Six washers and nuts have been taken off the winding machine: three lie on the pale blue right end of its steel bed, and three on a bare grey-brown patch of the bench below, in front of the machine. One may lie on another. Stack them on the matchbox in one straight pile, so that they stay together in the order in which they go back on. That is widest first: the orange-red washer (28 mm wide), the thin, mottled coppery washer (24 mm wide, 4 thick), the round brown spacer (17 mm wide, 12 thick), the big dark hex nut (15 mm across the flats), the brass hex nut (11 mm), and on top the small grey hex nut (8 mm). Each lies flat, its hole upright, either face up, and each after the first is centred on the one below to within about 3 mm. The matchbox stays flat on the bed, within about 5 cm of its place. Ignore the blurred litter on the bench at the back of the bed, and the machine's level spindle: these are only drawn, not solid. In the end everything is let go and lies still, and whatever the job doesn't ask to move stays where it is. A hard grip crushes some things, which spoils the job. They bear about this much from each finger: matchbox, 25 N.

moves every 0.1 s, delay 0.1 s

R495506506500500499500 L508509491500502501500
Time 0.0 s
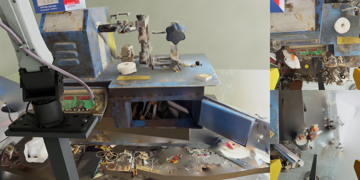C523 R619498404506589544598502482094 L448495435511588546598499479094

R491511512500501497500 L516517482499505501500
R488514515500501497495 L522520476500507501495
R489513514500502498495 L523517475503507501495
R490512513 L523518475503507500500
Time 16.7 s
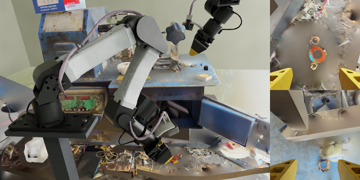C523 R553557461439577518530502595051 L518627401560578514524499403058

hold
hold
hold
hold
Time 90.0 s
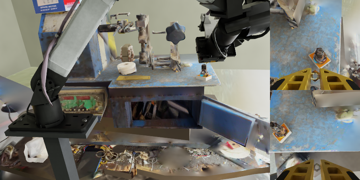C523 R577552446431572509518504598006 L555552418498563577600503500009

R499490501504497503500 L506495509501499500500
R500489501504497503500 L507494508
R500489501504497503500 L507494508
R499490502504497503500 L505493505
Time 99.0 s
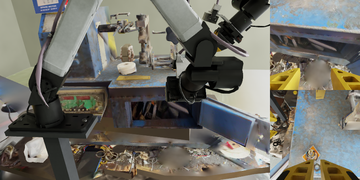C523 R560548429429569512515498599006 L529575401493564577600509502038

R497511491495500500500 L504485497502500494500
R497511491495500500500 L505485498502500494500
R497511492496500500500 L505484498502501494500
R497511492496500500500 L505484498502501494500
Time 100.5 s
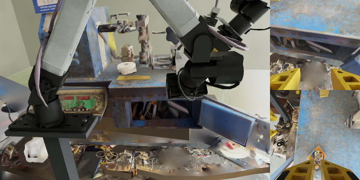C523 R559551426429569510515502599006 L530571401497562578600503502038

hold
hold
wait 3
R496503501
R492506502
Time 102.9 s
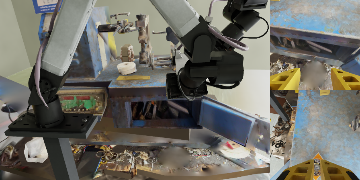C523 R555557427429569509515502599006 L530571401497562578600503502038

hold
hold
R500500500500500500528
R500500500501500500528
R500499500501500500516
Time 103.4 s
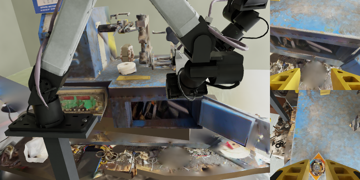C523 R555557427429569510515502599033 L530571401497562578600503502038

hold
hold
hold
R500484501503500500516
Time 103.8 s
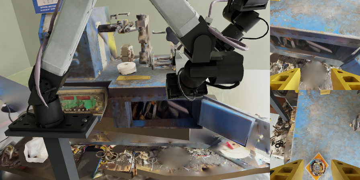C523 R555557427429569509515502599034 L530571401497562578600503502038

R500470502506500500516
R500461503506500501508
R500453506507500501500
R499461508504500501500
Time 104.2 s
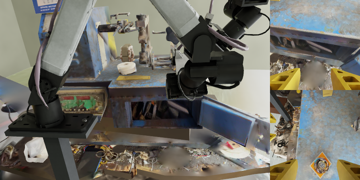C523 R555553425429570509515503599050 L530571401497562578600503502038

R499470509502500500500
R499479508
R499484508503500501500
R499487507503500501500
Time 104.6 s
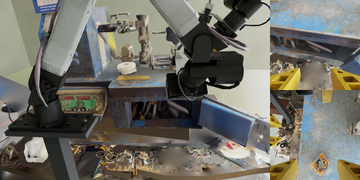C523 R555547426429570508515504599050 L530571401497562578600503502038

R499488507503500501500
R499488508504500501500
R499488507504500501500
R500490506
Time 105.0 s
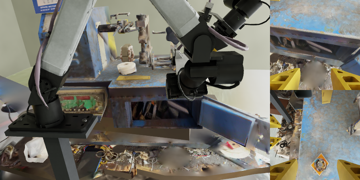C523 R555546426429570508515504599050 L530571401497562578600503502038

R500492503
R500494502
R500496500
R500496500
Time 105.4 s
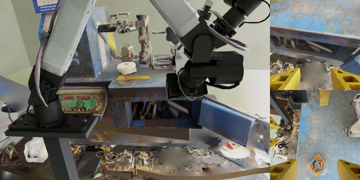C523 R555545427429570509515502599050 L530571401497562578600503502038

R500497500
R500497500
R500498500
hold
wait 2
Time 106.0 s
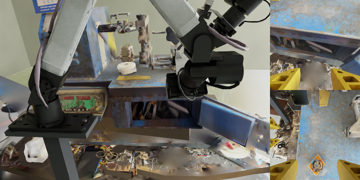C523 R555545427429570510515501599050 L530571401497562578600503502038

hold
hold
hold
hold
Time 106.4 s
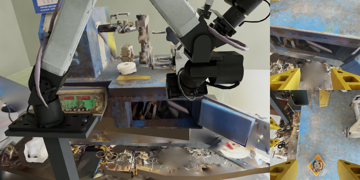C523 R555544427429570510515502599050 L530571401497562578600503502038

hold
hold
hold
hold
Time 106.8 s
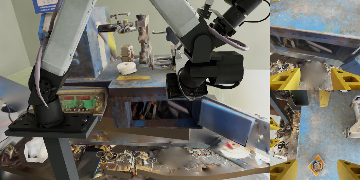C523 R555544427429570510515502599050 L530571401497562578600503502038

hold
hold
hold
hold
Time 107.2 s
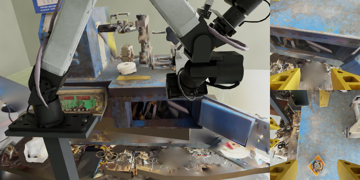C523 R555544427429570510515502599050 L530571401497562578600503502038

done
